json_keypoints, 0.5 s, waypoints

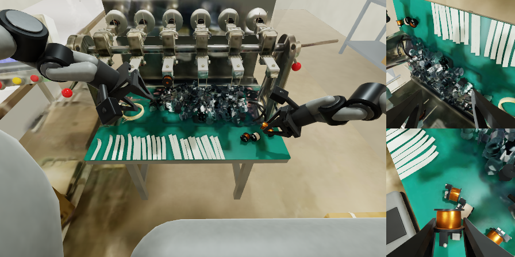R 488 -174 97, 29 61 -73, 89 -45 -2, 29. L 458 196 230, 24 -56 -79, -7 81 -59, 54. Base. Camera 62 61 534, 70 1 -71, 0 -100 -1
{"right": {"points": [453.4, -247.3, 185.0, 466.2, -162.8, 97.4, 509.8, -184.6, 96.3]}, "left": {"points": [429.4, 263.4, 325.4, 455.2, 226.0, 208.4, 460.4, 166.6, 251.7]}, "base": [0.0, 0.0, 0.000]}

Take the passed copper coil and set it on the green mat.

{"right": {"points": [449.7, -287.6, 172.9, 485.9, -228.5, 74.4, 501.4, -241.1, 74.6]}, "left": {"points": [421.9, 304.3, 368.2, 466.0, 306.6, 250.7, 467.7, 236.1, 273.3]}}
